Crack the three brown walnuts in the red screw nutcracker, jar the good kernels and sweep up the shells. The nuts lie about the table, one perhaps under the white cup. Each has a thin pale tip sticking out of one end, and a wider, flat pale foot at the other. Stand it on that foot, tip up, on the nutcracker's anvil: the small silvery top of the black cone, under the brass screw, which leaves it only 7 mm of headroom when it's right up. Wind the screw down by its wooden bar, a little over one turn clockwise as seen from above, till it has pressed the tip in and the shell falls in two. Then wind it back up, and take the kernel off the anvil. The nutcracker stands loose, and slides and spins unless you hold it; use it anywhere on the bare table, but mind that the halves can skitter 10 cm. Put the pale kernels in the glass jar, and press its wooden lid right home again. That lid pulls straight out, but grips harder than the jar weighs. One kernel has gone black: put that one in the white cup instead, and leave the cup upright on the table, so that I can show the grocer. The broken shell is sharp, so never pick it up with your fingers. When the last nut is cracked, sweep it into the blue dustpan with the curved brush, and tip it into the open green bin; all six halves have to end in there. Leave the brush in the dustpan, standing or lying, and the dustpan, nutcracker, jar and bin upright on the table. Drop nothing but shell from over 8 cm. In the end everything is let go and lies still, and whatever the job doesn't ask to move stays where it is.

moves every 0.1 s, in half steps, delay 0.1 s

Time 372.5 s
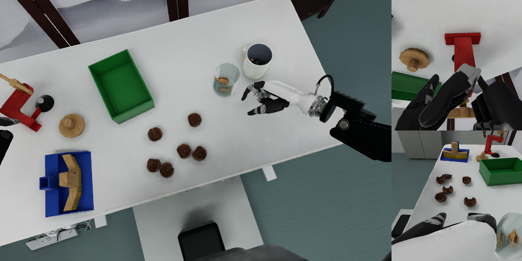C575 R530667317417547471467501594036e613606255 L364673312527586542417499556060e400589232

L541460402513546481500
L546478393513550479495
L546492395514550477500
L546518393511550479500
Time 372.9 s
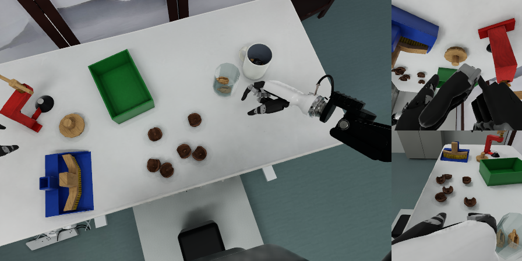C575 R530667317417547471467501594036e613606255 L376667290556577532448503585059e389579209

L544536393511550479500
L539548401508544482500
L530554411505536485500
L521544437501524490500
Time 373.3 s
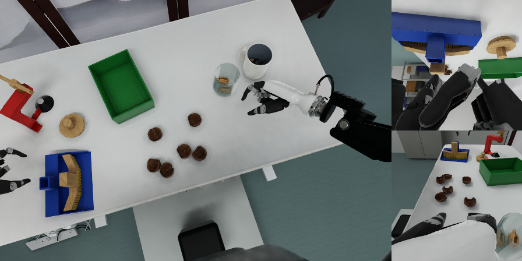C575 R530667317417547471467501594036e613606255 L386673272574566516480499598059e384584199

L510532457499514496500
L506514481499508497500
L501510492e497508491
L501504498e497506491
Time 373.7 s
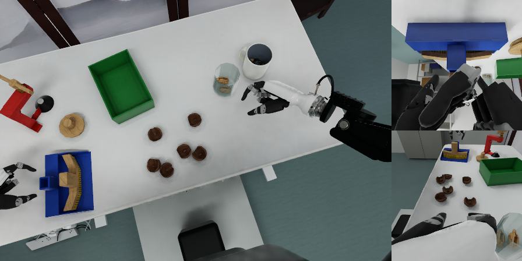C575 R530667317417547471467501594036e613606255 L388676268576564510488499599059e384587200

L494508492
L496504494
L497504497
hold
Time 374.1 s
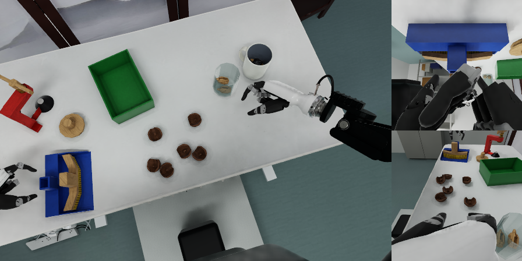C575 R530667317417547471467501594036e613606255 L387677267576564510487500599059e383588199

hold
hold
hold
L508514503
L518526504
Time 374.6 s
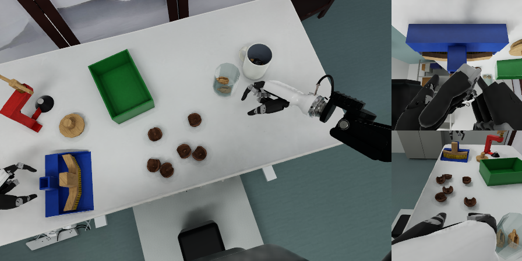C575 R530667317417547471467501594036e613606255 L387677267576564510487500599059e383588199

L523532501
L523532501
L516524501e497518497
L513518498e496516488
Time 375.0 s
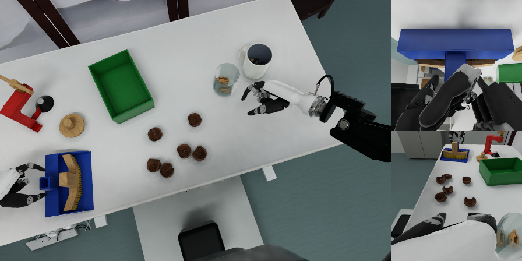C575 R530667317417547471467501594036e613606255 L391683268576564510487499599058e383591202

L501512490498498499460
L500506494500498500460
L500500500502498501484
L500500500500500500483
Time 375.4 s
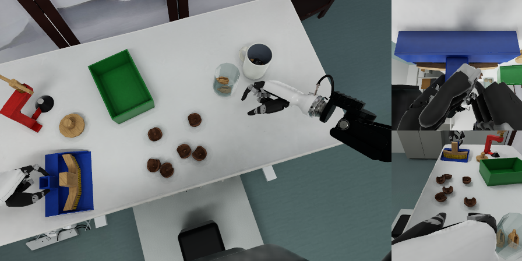C575 R530667317417547471467501594036e613606255 L392685268576564510487499599033e383593201

L500500500500500500483
hold
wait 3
L504500501
L509498503
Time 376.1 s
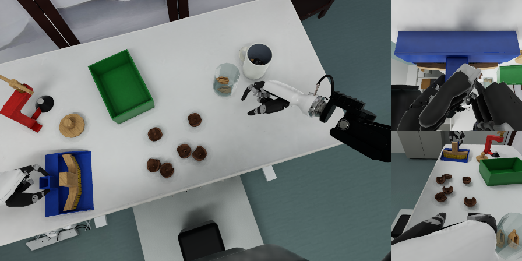C575 R530667317417547471467501594036e612607255 L392685268576564511486499599033e383592200

R484502492 L523498506500498500490
R465504486497500501500 L534498507500496500490
R424506468492500504505 L546498509500494500490
R394508456491500503505 L553498511500494500490
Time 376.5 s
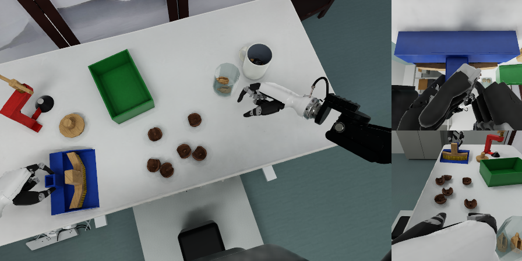C575 R524669315416547471469503595037e610609257 L398685269575565514483499598033e383592200

R375506445490496505506 L561498512501494498490e499500496
R369504445491496508505 L565498513501494498490e499504497
R367506445489498507506 L564500511499492497490
R365506442489498507505 L563500513498494499490
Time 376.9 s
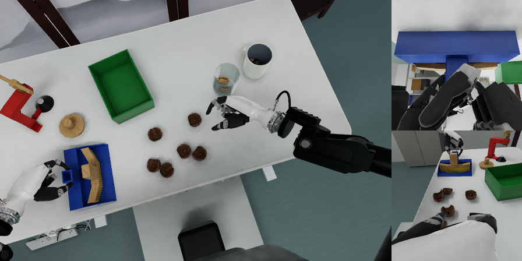C575 R499671306415543468470510595041e601618263 L410684272574564519476499597033e383591201

R364504442490498505506 L569498515500496500490
R364504440489496507505 L571498515501494498490
R362502439489496507506 L565498513499494497490e502520518
R365506442490498505505 L561498512499496497490e502524513
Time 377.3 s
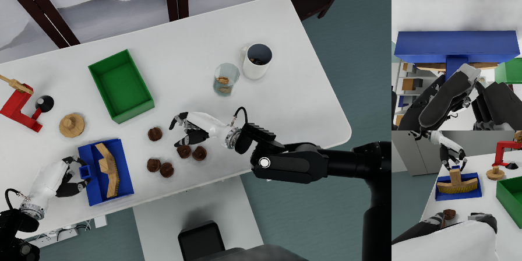C575 R474674295414538466470517594045e584628269 L423684276573564523471498596034e384593206

R379500447492498506505 L547506503
R393500449492498506505 L543504504500498500490
R427500465494498504505 L534500507
R453500476 L526502504501500498490e499524497
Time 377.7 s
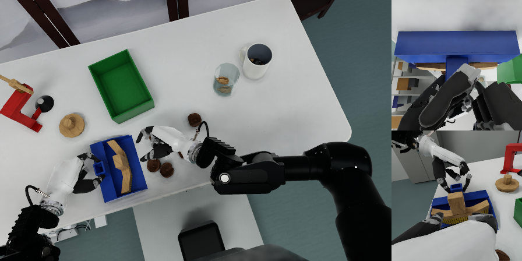C575 R454675287413534463469521593047e568635271 L430684277572564525468499595034e384597208

R480500491 L513502504e496520488
R491498495 L501508492
L497504495
hold
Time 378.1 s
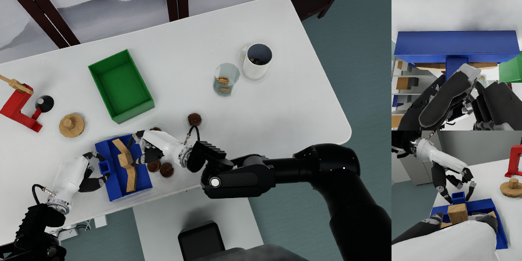C575 R451675286413533463469521593047e564636270 L432684278573564525468499595034e384599208

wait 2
R489510494
R478522490
R471524486
R472524484
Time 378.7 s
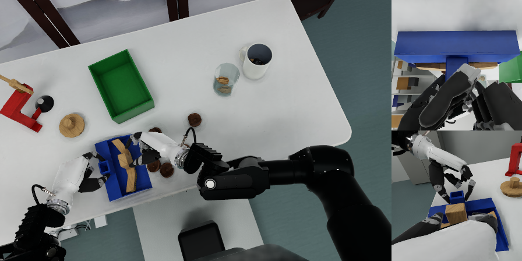C575 R448678285413534463469520593047e561637269 L432684278573564525468499595034e384599208

R479516487
R486510491
R495504496497500501463
R499502497498500499463
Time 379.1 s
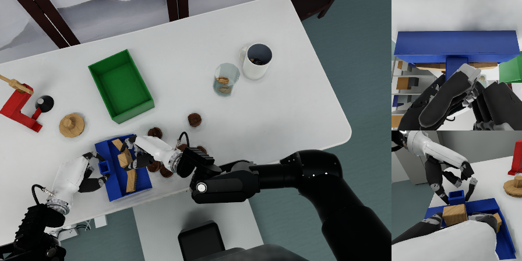C575 R445681283413533463469521593037e557639268 L432684278573564525468499595034e384599208

R501502498498500499480
R501502498498500499480
R501502498498500499480
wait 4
R501476498
R500452500
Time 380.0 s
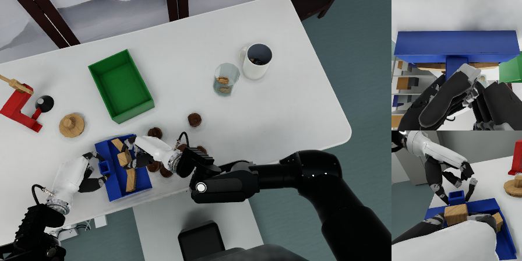C575 R445680282414534463469523592037e558638268 L432684278573564525468499595034e384599208

R521440507
R542444512503502503490
R584462520504506501490
R614470526504508501490
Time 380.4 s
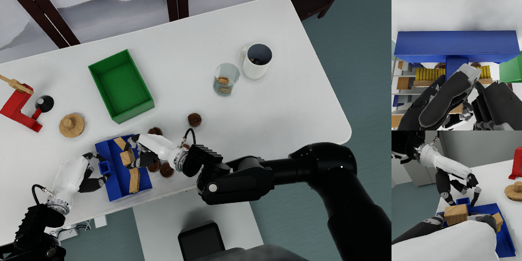C575 R453670283413533463469522592037e568634271 L432684277573564525469499595034e384599208

R631482531502510501490e625462493
R633486530502510501490e625456481
R634496528503510499490
R634506528503510499490
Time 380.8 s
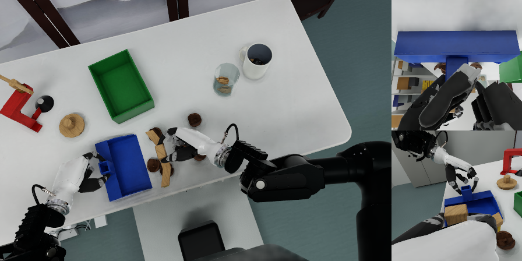C575 R476667286411532467473522594037e587627268 L432684277573564525469499595034e384599208

R633516526503510499490
R635524526501510496490
R619526523501508496490
R603522520503508497490
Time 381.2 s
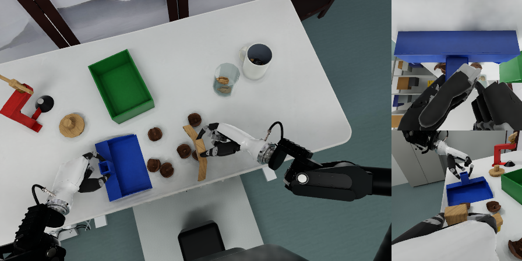C575 R501670290410532471477522595037e606619258 L432684277573564525469499595034e384599208

R569514515501506498490
R545510511
R519500506
R507498504
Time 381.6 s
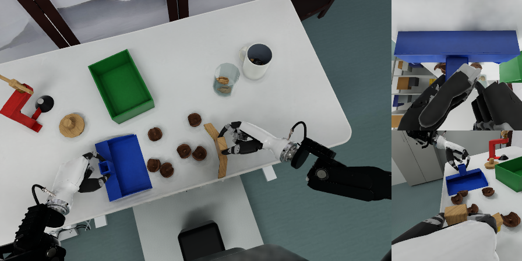C575 R513673292409533474480523595037e613613252 L432684277573564525468499595034e384599208

R501496504
R499494504
R499494504
R499496504
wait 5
R500526500
R500552500502502501490
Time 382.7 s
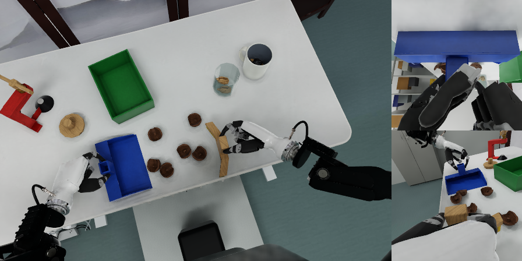C575 R514673293409533474481521596037e613613252 L432684277573564525468499595034e384599208

R478548497
R454526497
R437506500
R432502501
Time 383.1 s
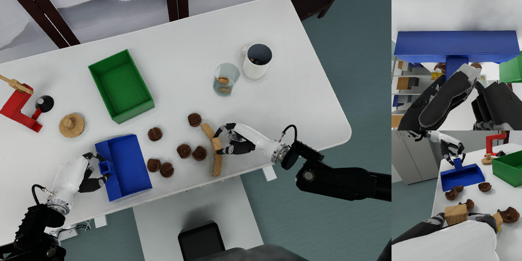C575 R507680293409534476482521596037e607621255 L432684277573564525468499595034e384599208

R430498500
R430498500
R430498500e453544514
R430498500e451544509
